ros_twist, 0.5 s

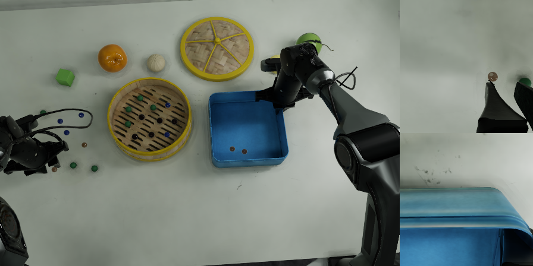R 423 -196 26, -8 -1 -100, -2 -100 1, 3. L 299 401 46, -1 -2 -100, 34 -94 1, 28. Camera 56 34 855, 35 -1 -94, -7 -100 -1

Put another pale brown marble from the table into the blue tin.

right_twist: {linear: {x: 0.000, y: 0.000, z: 0.000}, angular: {x: 0.00, y: 0.00, z: 0.00}}
right_gripper: {position: 0.000}
left_twist: {linear: {x: 0.003, y: 0.002, z: -0.010}, angular: {x: 0.00, y: 0.00, z: 0.00}}
left_gripper: {position: 0.028}
